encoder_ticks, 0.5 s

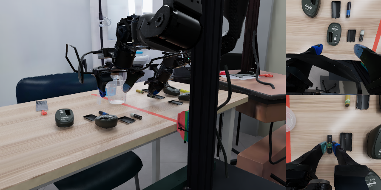R joints 12 12 -22 63 20 -17 -33, 350 -130 27, 58 -1 -81, -1 -100 0, 12. L joints 27 -25 5 121 -20 18 65, 189 188 113, 40 1 -92, 3 -100 0, 79. Camera -405 620 289, 71 -66 -24, -68 -73 0
2188,2181,1794,2770,2280,1854,1667,12,2350,1762,2104,3428,1817,2250,2792,79

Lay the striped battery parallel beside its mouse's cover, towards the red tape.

2208,2166,1797,2704,2287,1871,1712,0,2350,1762,2104,3428,1817,2250,2792,79
